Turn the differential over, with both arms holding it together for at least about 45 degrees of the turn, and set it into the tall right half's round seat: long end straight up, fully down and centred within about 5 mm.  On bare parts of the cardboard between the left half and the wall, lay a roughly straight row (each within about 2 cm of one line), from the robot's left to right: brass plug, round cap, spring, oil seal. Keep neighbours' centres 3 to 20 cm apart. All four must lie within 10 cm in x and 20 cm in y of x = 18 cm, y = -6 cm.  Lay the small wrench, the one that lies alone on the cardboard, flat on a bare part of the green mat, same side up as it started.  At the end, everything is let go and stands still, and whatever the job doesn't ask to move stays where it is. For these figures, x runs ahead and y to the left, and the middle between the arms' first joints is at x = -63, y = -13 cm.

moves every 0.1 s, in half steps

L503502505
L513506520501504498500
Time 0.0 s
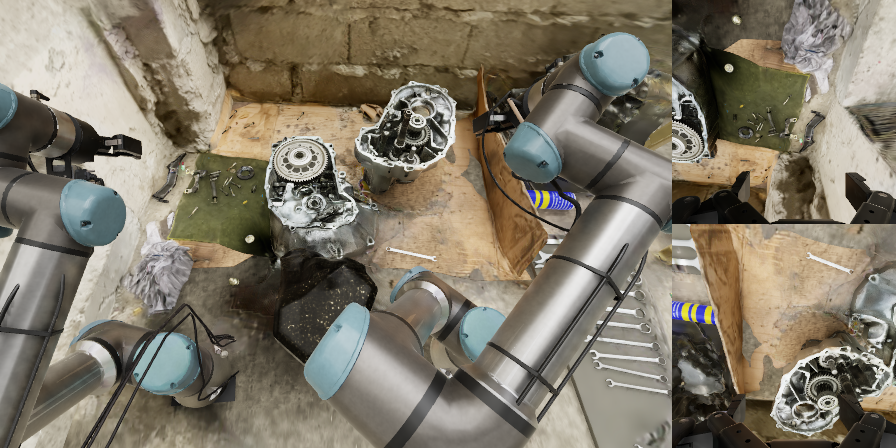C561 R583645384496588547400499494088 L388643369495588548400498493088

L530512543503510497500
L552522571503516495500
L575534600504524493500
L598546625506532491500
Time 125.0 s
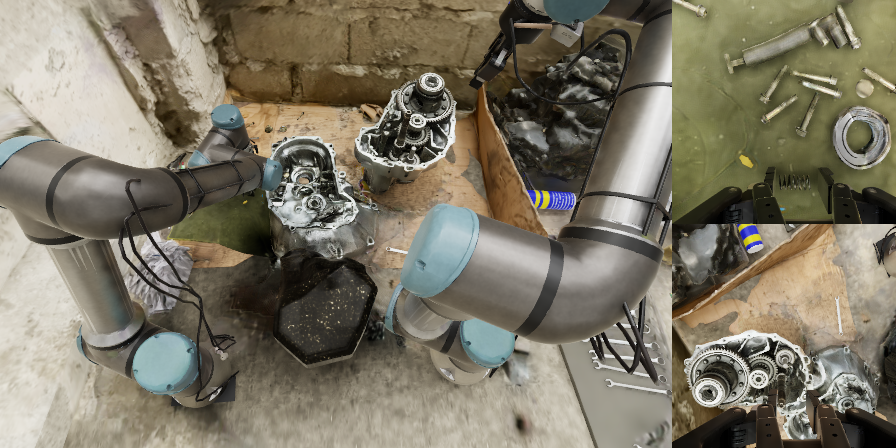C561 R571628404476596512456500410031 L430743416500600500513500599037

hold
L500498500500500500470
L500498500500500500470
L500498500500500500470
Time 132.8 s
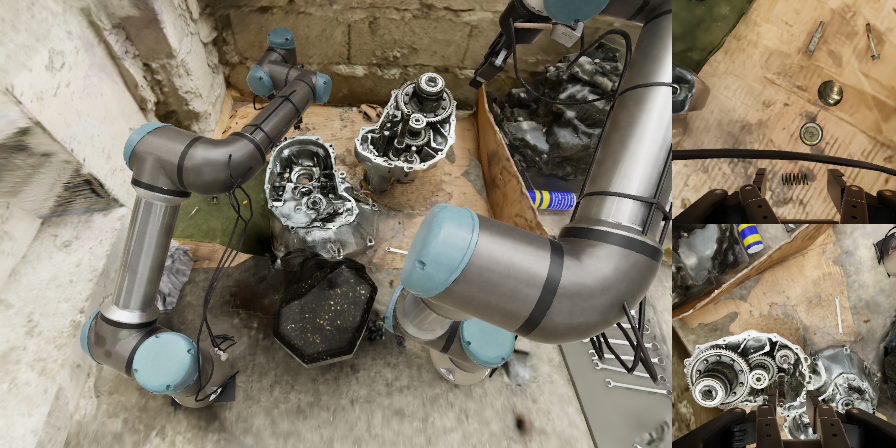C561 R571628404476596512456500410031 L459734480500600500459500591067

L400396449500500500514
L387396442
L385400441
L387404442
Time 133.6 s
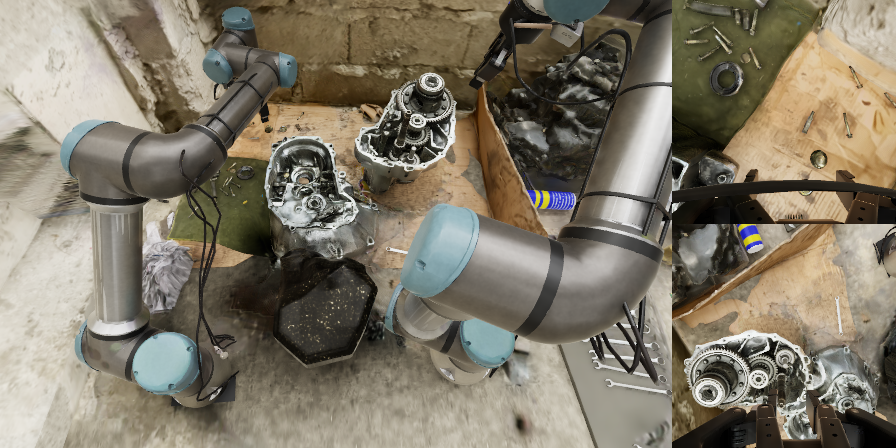C561 R571628404476596512456500410031 L437714469500600500459500591074

L480480489
L491488494
L495492497
L497494497
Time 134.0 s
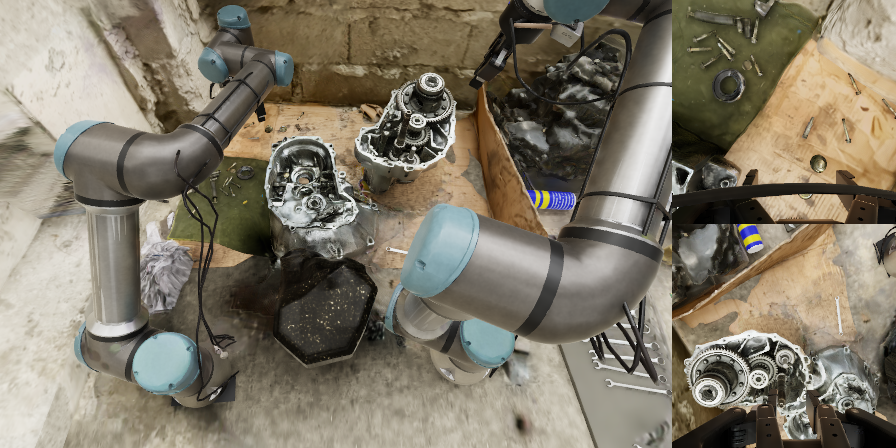C561 R571628404476596512456500410031 L435712468500600500459500591074

L498496499
hold
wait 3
L499506496
L491520477
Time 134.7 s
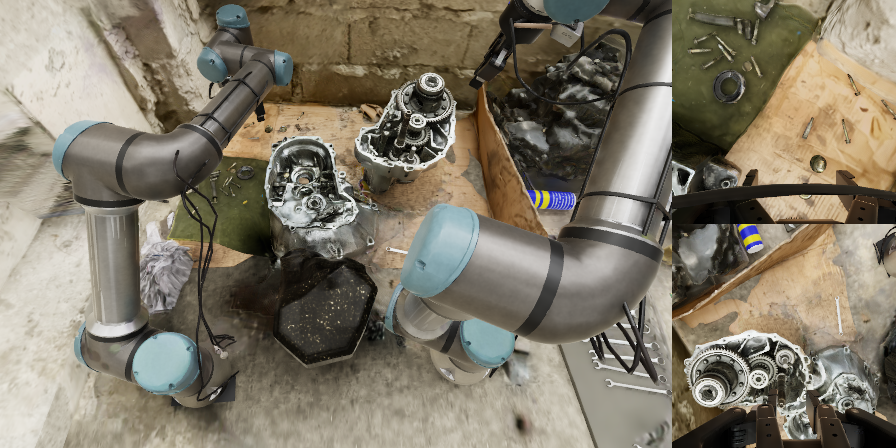C561 R571628404476596512456500410031 L435712467500600500459500591074

L483542452
L471566422
L458586390
L449600363
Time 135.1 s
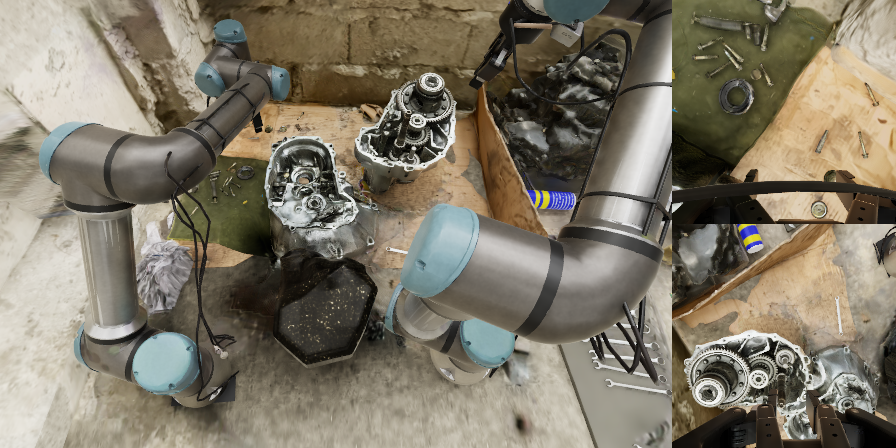C561 R571628404476596512456500410031 L432719459500600500459500591074

L443606345
L443602338
L446590350
L458570377
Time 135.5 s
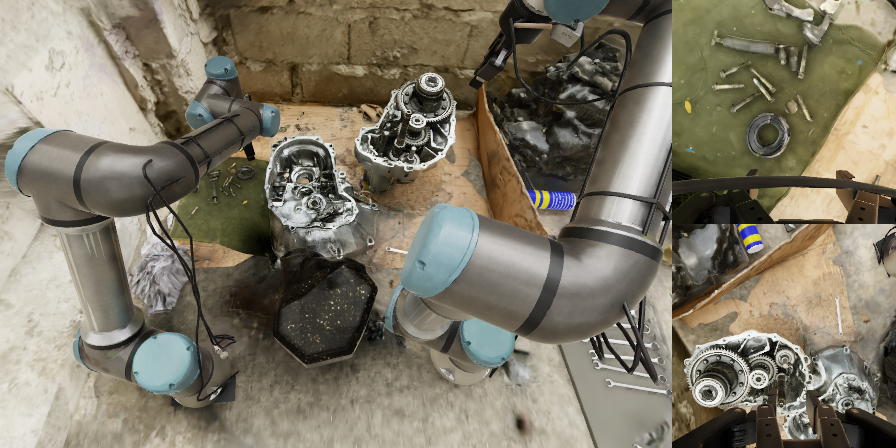C561 R571628404476596512456500410031 L425730441500600500459500591074

L472546416
L484528450
L493514473
L495508488
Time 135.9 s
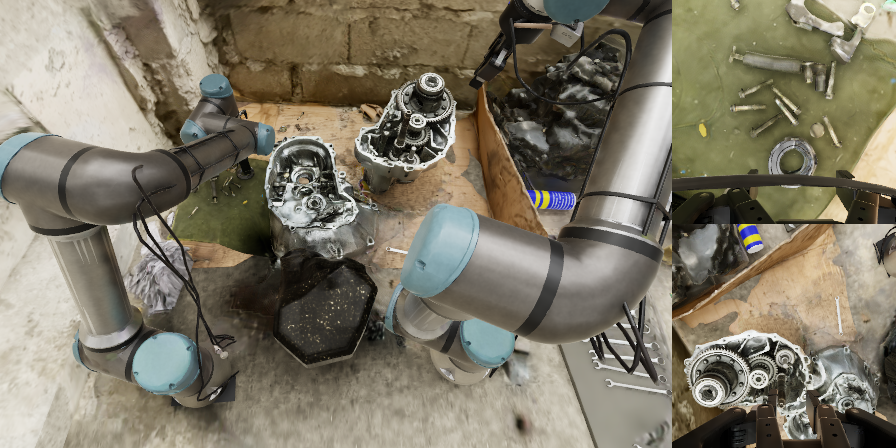C561 R571628404476596512456500410031 L423735433500600500459500591074

L497504495
hold
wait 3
L498510501
L498520501
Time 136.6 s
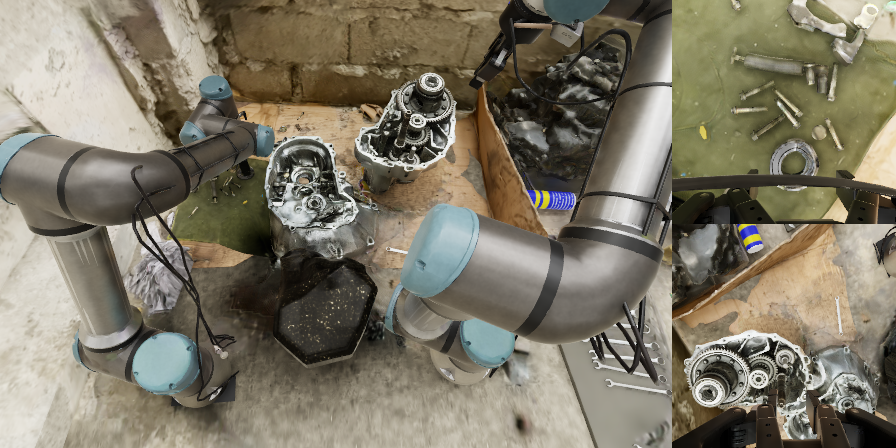C561 R571628404476596512456500410031 L422735433500600500459500591074

L496530501
L496540499
L498544499
L498546499
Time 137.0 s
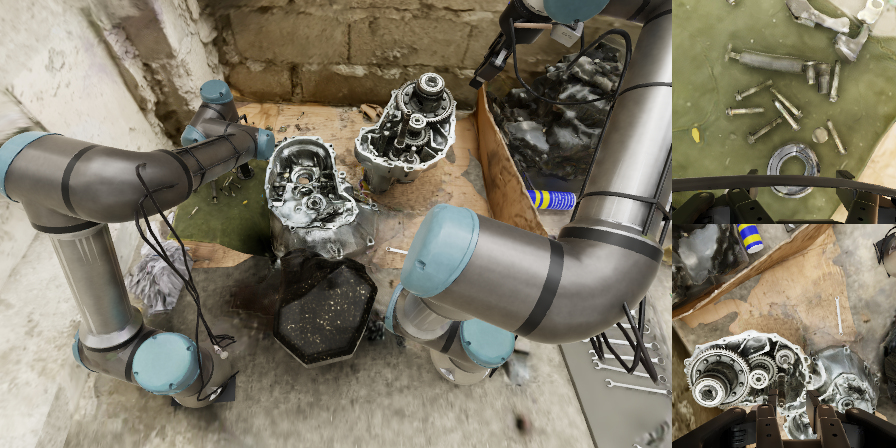C561 R571628404476596512456500410031 L422739433500600500459500591074

L498540499
L498534499
L501524498
L501516498
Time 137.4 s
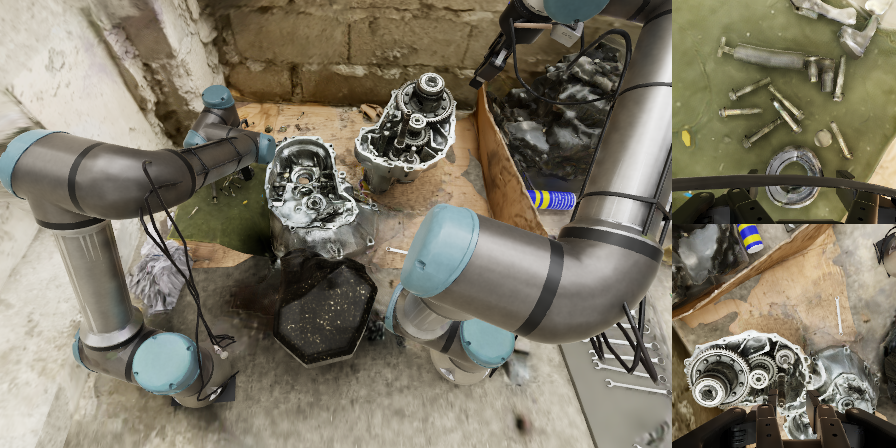C561 R571628404476596512456500410031 L422743433500600500459500591074

L501510498
L501504498
L500504500500500500460
L500502500500500500460
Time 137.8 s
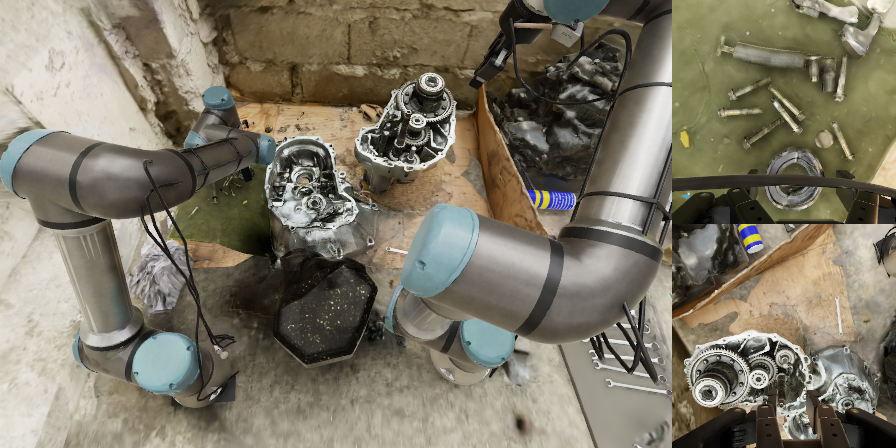C561 R571628404476596512456500410031 L422743433500600500459500591074

L500502500500500500460
hold
L500502500500500500460
L501502498500500500460
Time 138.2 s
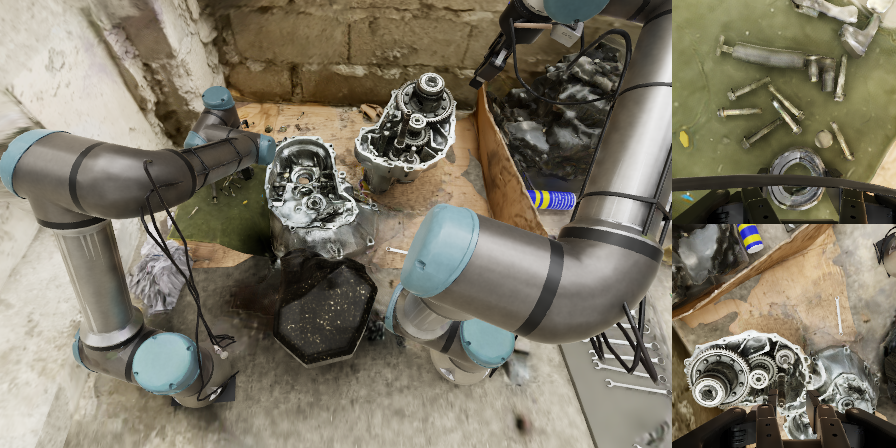C561 R571628404476596512456500410031 L422743433500600500459500591057

L501502498500500500460
L501502498500500500460
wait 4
L502478501
L501454502
L509428521
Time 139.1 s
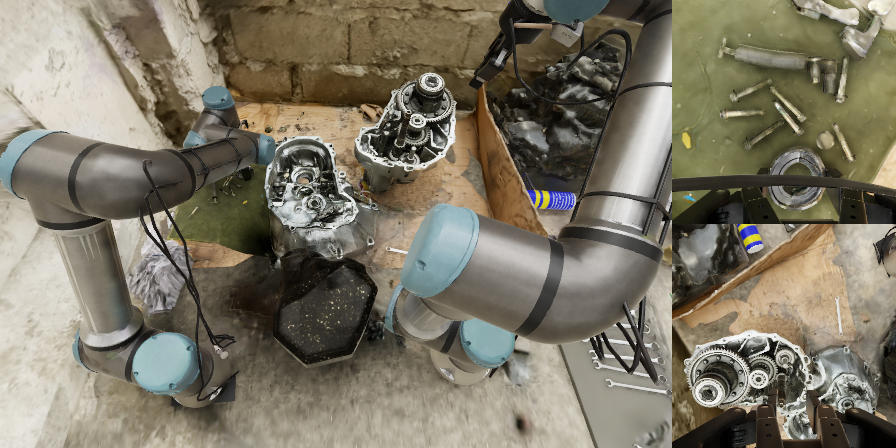C561 R571628404476596512456500410031 L422742433500600500459500591057

L518402544500498500490
L530392576500496500490
L540386599500494500490
L544388615500492500490
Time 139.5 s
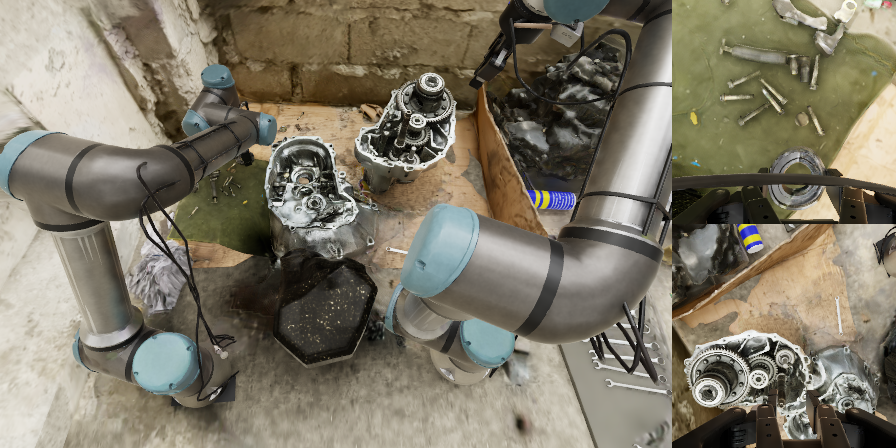C561 R571628404476596512456500410031 L424730440500600500458500591057

L547396620500492500490
L542410608500492500490
L538424593500494500490
L527446565
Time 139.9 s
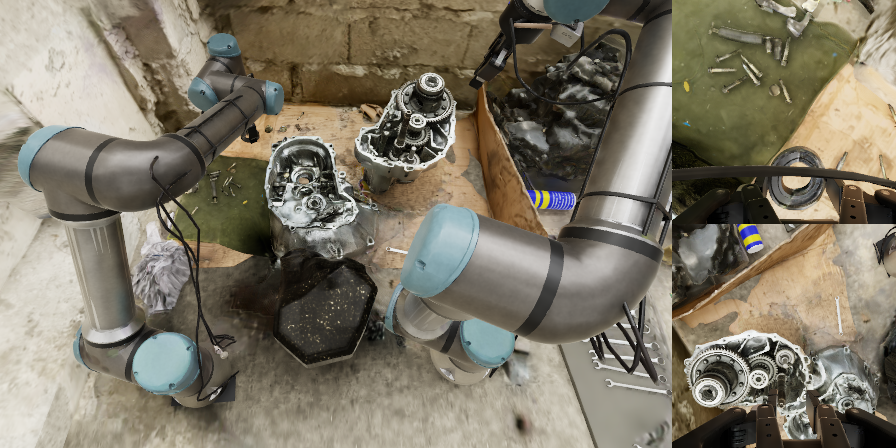C561 R571628404476596512456500410031 L429719453500600500455500589057

L519466540
L511480521
L505488512
L505494505
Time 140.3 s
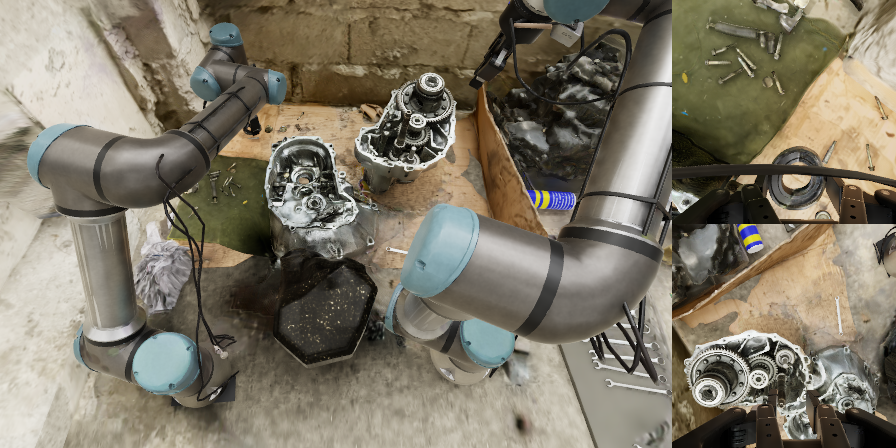C561 R571628404476596512456500410031 L431716457500600499454500589057

L503496503
L501496502
hold
hold
